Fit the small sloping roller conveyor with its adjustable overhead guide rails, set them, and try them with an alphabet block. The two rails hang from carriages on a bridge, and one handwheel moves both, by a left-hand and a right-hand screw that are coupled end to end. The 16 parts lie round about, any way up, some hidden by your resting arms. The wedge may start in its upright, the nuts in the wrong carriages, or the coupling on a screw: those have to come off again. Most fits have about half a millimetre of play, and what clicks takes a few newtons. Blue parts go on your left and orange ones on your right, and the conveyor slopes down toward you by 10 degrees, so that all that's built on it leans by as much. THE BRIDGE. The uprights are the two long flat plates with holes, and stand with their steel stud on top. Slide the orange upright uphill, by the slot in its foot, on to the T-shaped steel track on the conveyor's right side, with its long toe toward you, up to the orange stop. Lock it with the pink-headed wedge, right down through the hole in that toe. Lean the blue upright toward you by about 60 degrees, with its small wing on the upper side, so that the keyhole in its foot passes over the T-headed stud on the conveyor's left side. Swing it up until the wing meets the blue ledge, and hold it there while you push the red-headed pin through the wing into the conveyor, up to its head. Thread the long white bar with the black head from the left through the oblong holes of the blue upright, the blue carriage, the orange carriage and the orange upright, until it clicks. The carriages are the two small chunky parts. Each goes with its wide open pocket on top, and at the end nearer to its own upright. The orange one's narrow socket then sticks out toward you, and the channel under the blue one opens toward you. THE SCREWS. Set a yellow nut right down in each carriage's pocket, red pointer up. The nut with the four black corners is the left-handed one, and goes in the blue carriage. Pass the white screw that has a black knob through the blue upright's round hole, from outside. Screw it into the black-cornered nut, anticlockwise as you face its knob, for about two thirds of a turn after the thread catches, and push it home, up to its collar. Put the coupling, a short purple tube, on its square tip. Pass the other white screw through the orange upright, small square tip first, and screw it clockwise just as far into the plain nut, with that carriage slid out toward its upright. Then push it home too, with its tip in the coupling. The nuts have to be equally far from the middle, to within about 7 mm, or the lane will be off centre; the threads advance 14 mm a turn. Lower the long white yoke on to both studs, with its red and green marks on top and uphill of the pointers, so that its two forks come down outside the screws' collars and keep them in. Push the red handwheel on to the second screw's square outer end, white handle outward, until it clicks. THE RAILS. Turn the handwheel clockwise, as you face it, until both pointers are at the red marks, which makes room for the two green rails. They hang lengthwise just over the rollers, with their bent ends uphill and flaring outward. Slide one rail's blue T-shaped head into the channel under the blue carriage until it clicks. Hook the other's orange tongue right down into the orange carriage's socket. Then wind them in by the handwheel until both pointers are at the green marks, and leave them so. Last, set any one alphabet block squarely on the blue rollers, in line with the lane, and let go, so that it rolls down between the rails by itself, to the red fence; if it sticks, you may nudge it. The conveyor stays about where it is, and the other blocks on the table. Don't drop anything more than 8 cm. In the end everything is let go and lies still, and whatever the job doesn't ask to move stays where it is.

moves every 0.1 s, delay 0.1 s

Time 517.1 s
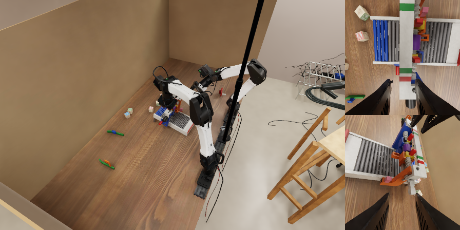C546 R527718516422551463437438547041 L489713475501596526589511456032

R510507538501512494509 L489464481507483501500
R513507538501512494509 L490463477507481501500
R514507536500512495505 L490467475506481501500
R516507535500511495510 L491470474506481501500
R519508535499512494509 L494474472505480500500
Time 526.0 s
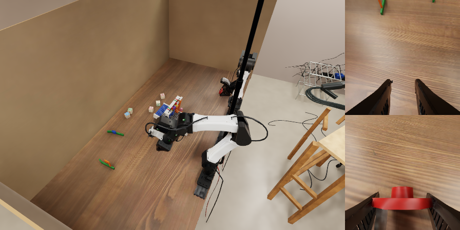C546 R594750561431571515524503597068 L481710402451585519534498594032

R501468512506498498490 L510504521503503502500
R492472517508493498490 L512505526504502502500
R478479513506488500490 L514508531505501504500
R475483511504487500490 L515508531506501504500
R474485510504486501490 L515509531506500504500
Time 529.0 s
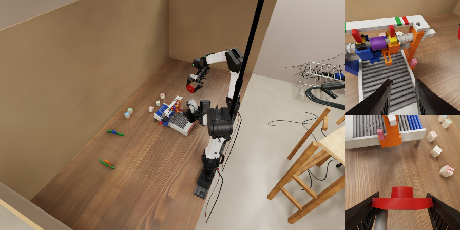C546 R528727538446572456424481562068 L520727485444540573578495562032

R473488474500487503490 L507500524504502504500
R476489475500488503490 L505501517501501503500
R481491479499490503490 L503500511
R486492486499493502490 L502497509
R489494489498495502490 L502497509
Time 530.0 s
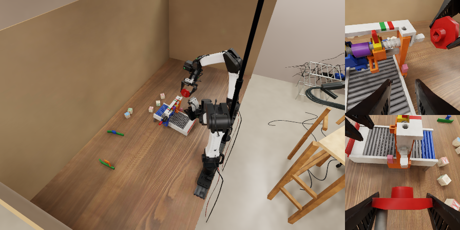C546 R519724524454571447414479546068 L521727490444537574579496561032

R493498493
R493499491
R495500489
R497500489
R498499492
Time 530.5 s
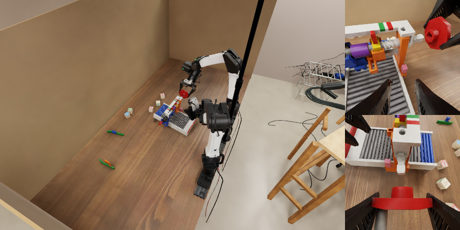C546 R517725521454571447414480546068 L521727491444537574579496561032

R499497495
R499496497
R499496498
R499495498
R499495498
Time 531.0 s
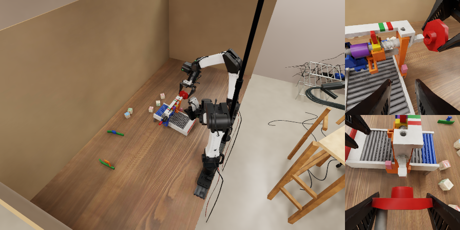C546 R517725521454571447414480547068 L521727491444537574579496561032

R499496498
R499496498
R499496498
R500497498
R500498498
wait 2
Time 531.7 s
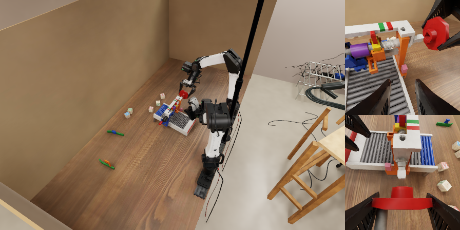C546 R517724520453570446414479547068 L521727491444537574579496561032

hold
hold
R499500498501500501490
R498500496502500503490
R498500495502500504490
R498500495502500504490
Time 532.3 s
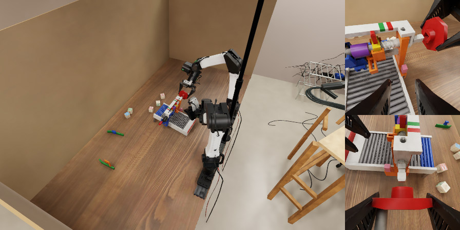C546 R516724519451569447415476546068 L521727491444537574579496561032

R499500497
R500500498
hold
hold
hold
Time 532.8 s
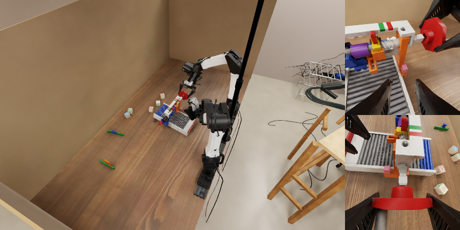C546 R516724518450569448415473546068 L521727491444537574579496561032

R499501499
R498500497
R498500496
R497500495
R497500495
R497501494
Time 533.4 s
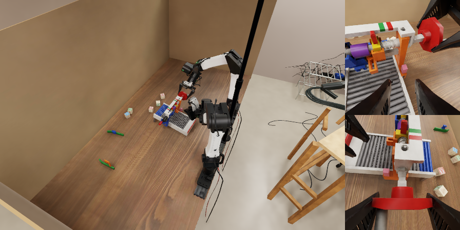C546 R515724516450568447415473546068 L521727491444537574579496561032

R497501494
R497501493
R497500495
R498500497
hold
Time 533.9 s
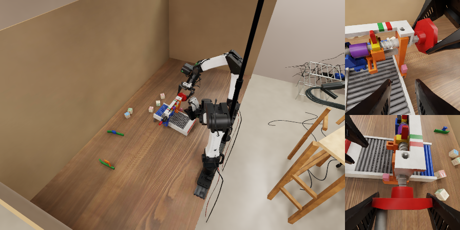C546 R514724514450568447415474546068 L521727491444537574579496561032

hold
hold
hold
hold
hold
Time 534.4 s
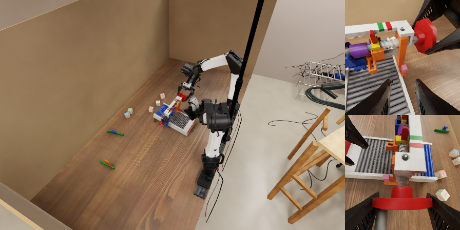C546 R513724513450569447415474546068 L521727491444537574579496561032

hold
R499500499
R498500496500501500490
R498500494
R498500492499501500490
R498500493
R500498493498499500490
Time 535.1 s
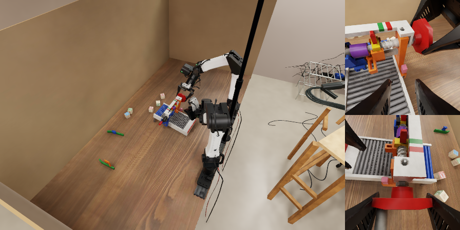C546 R512724512449569448416473546068 L521727491444537574579496561032

R500497492497498501490
R500496490496497502490
R500495487495496502490
R500493484494496502490
R499492482493495503490
R499491479492494504490
R499490477491493504490
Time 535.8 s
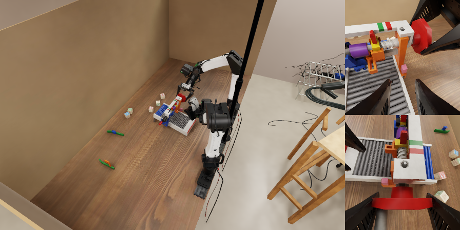C546 R512724512449569449416473547068 L521727491444537574579496561032

R499490477491493504490
R499490477491493504490
R499490477491493504490
R499490477491493504490
R499490477491493504490
R499490477491493504490
R499490478491493504490
R499490478491493504490
R500495489496496502515 L493501486499498497500
R501500501501500500515 L487503473497496493500
R504490508501500502514 L483498461497494491500
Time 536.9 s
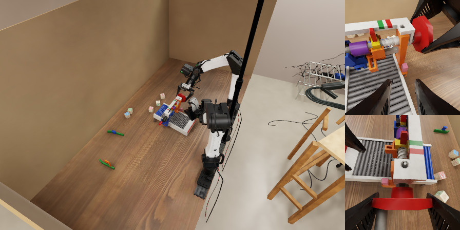C546 R512723510449568448416472546081 L520728486444542571578498563032

R507482520501501503500 L480491456499493490500
R507478522502500504500 L484492462500494491500
R504478522502500504493 L484494463499495491500
R505482518502500503493 L484498460497495491500
R507486516502501502500 L484497460498494491500
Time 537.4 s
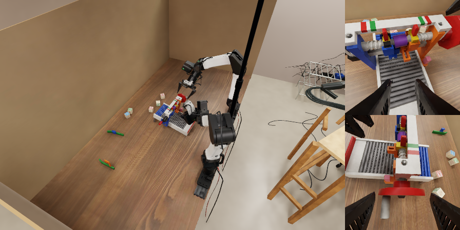C546 R516719515449569449416473547076 L513725472442551564572495569032

R506490515502501501484 L484492463499495492500
R505492514503501500484 L484489463499495492500
R503494513503502500492 L484486467499496493500
R504495513503502499484 L485483469500497494500
R505496514503502498484 L484481469500497495500
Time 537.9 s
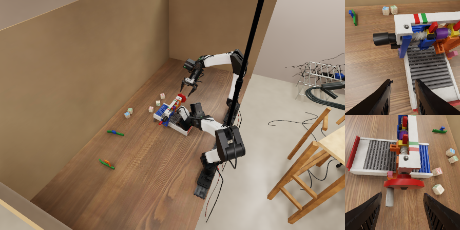C546 R519717517451570449415475547049 L505722454443563553563493577032

R505497514504502499492 L485483469500497495500
R506497514504502498489 L485483468499498495500
R508497512504501497490 L485484467498498495500
R509497512504501497495 L486484469499499496500
R506503508503501497500 L486484470498499496500
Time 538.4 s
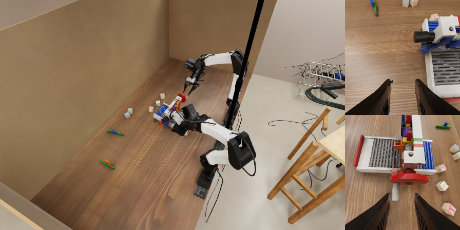C546 R522717517454573449415478547035 L498719439444570543555493583032

R505510503502502496500 L486485468497499496500
R505516499500502494500 L485485468497499496500
R506516499500503494500 L485487467497499496500
R505512500500502495500 L485489467497499495500
R504508501500502496500 L485491467496499495500
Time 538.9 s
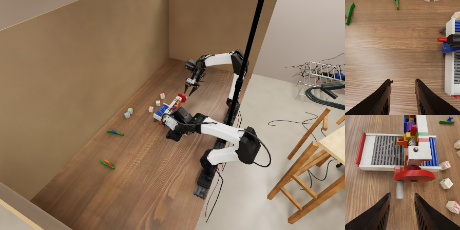C546 R523720517455574451415481549035 L491715422446578532545494589032

R504506502500501497500 L485491467496498495500
R503506502500501497500 L486490469496497496500
R503506502500501497500 L488490473497497497500
R503506501 L490492477498498498500
R503505501 L493493483499499499500
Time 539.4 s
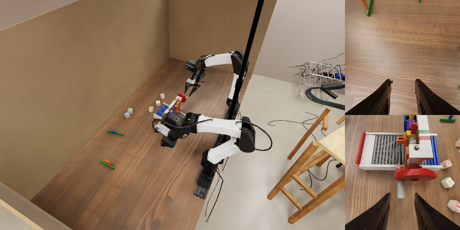C546 R523720517456575451415482549035 L485713408450584521536498593032

R502504501 L494494487499500499500
R501503501 L494494490500500499500
R501502501 L494494490500499499500
R501502501 L495494491
L496494492501499500500
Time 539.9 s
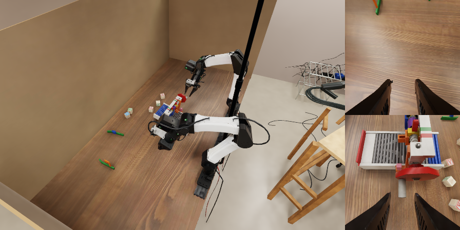C546 R524721517456576451415482549035 L482711403452586518534499594032

L496495493501499500500
L497495493501499499500
L497496494
L498496496
L500497498
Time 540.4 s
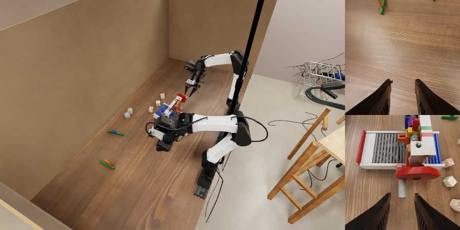C546 R524721517456576451415483550035 L481711401452586517533499595032

L501497499
L501497500
L501497500
L501497499
L500497500
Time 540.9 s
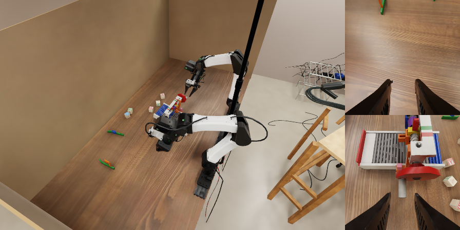C546 R524721517456576451415483550035 L481711401453586518533498594032

L500498500
hold
hold
hold
hold
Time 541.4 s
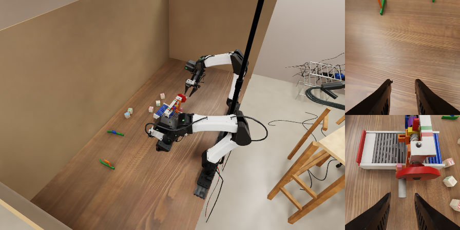C546 R524721517457576451415483550035 L481710401453586519533498594032

R497508498500500499500
R495514496499500498500
R495517496499501497500
R496513496499501497500
R496509495
R495507496
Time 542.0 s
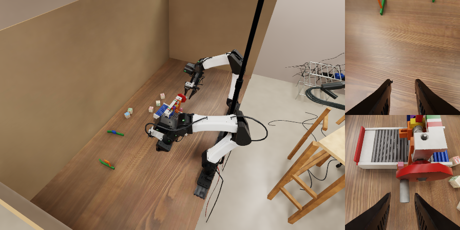C546 R523727516458576450414486550035 L481710401453586519533498594032

R495507494
R495507495500500500500
R496501496501500501500
R497496498502501502500
R497494499502501502492
